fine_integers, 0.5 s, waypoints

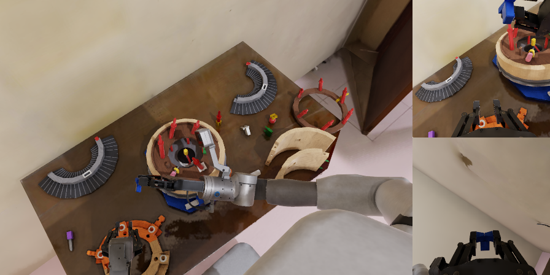R 401 3 276, 57 74 35, 58 -7 -81, 25. L 378 99 169, 80 -49 -36, -57 -79 -20, 22. Camera 130 48 901, 37 -31 -88, -65 -76 0
40130,326,27582,-12727,879,-10302,2533,37845,9918,16949,22653,-9135,16616,2200

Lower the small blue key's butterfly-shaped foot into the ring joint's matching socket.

37367,-1574,26840,-10628,-64,-11722,1310,35746,6763,20335,13194,-10560,23217,2080
